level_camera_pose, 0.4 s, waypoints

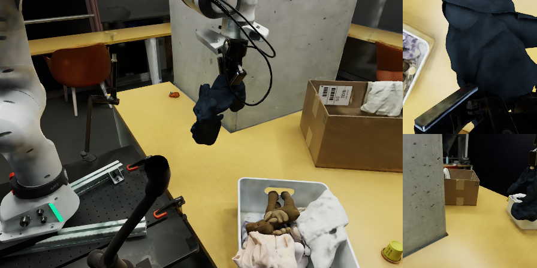R 86 370 829, -7 100 5, -40 -8 91, 16. Camera 803, 0 55 84, 100 0 0
R522593457493600505460492591016

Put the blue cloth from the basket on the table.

R513596469493599509460489591000
